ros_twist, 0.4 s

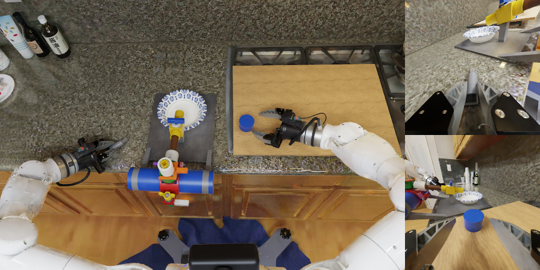R 545 -132 100, 41 87 -26, 90 -43 0, 69. L 518 392 17, 61 -62 -49, -78 -60 -20, 21. Camera -12 0 1031, 49 6 -87, 0 -100 -7

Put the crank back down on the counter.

right_twist: {linear: {x: 0.000, y: 0.000, z: 0.000}, angular: {x: 0.00, y: 0.00, z: 0.00}}
right_gripper: {position: 0.070}
left_twist: {linear: {x: 0.001, y: 0.001, z: -0.001}, angular: {x: -0.02, y: 0.00, z: 0.00}}
left_gripper: {position: 0.033}
